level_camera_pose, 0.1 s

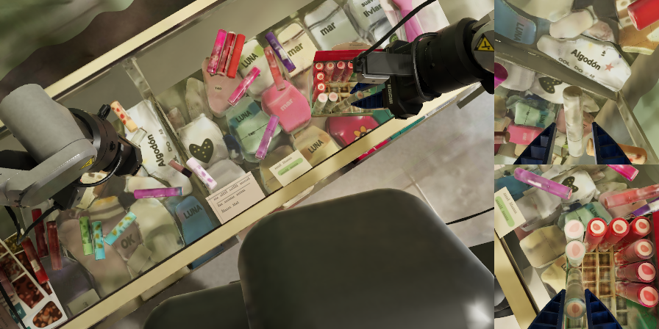R 193 869 285, -54 84 -2, -4 0 100, 16. L -218 917 201, 10 98 15, -84 0 54, 31. Camera 950, 0 98 19, 100 0 0
R548717321446584498496500600016 L445729300510598515416500554031

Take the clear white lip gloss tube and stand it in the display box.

R547718321451587498496500600000 L445731300510598515416500554032
